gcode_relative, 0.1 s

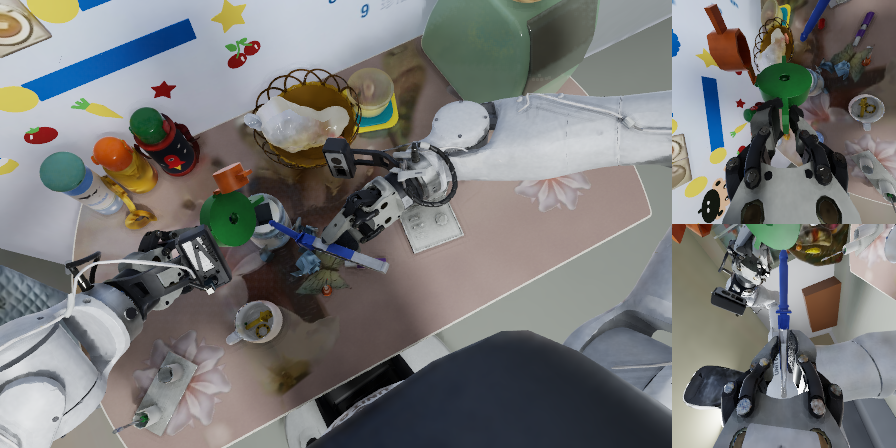R 322 -79 354, -6 100 -4, -35 -6 -93, 13. L 425 77 351, 39 -65 -65, -82 9 -57, 8. Camera 213 -20 914, 22 -14 -97, -54 -84 0

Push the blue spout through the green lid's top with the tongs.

T1 G91 G1 X2.6 Y3.7 Z4.0 A0.9 B0.2 C0.4 S0.0
T2 G91 G1 X-1.3 Y-0.6 Z3.1 A1.1 B-3.5 C-2.1 S0.0
